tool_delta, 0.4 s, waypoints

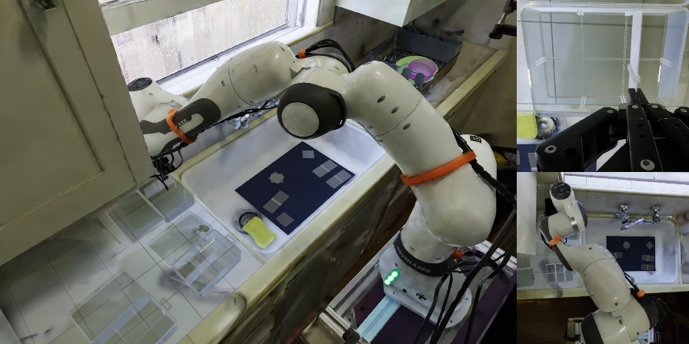R -304 784 725, -2 100 2, -72 -3 69, 1. Camera 868, 0 73 69, 100 0 0

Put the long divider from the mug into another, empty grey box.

R503499500500500501499
